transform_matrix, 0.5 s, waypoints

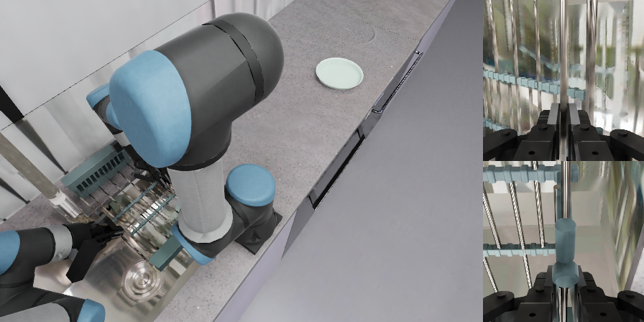R 256 -226 85, -52 2 -85, -4 -100 1, 9. L 236 -36 94, -2 -60 -80, 3 80 -60, 5. Camera -211 6 856, 35 -45 -82, -79 -61 0
right matrix: 0.852 -0.040 -0.522 0.256 -0.037 -0.999 0.016 -0.226 -0.522 0.006 -0.853 0.085; gripper: 0.009
left matrix: -0.999 0.026 -0.020 0.236 0.033 0.797 -0.602 -0.036 0.000 -0.603 -0.798 0.094; gripper: 0.005

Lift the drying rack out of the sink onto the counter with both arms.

right matrix: 0.847 -0.002 -0.532 0.299 -0.002 -1.000 0.000 -0.328 -0.532 0.001 -0.847 0.084; gripper: 0.000
left matrix: -1.000 -0.002 -0.006 0.272 0.002 0.767 -0.641 -0.140 0.006 -0.641 -0.767 0.094; gripper: 0.000
